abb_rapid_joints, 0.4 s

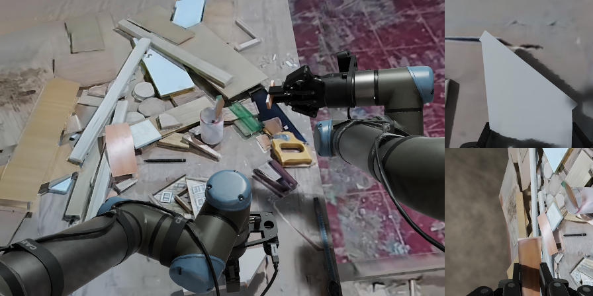R joints -87 -120 -101 -6 156 46, 649 -123 271, 25 92 -31, -8 -30 -95, 21. L joints -113 -92 -130 -46 90 61, 325 -16 62, 1 -4 -100, -99 -11 0, 72. Camera -113 3 990, 64 -1 -77, -1 -100 0
T_ROB_R: MoveAbsJ [-86.6,-119.5,-101.1,-6.4,156.0,46.1], vmax, fine, tool0;
T_ROB_R: g_MoveTo 20.8;
T_ROB_L: MoveAbsJ [-113.1,-92.5,-130.4,-45.8,90.0,60.6], vmax, fine, tool0;
T_ROB_L: g_MoveTo 72.3;

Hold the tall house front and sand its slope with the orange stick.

T_ROB_R: g_MoveTo 0.0;
T_ROB_L: MoveAbsJ [-113.1,-96.1,-132.2,-40.6,90.0,60.7], vmax, fine, tool0;
T_ROB_L: g_MoveTo 32.9;
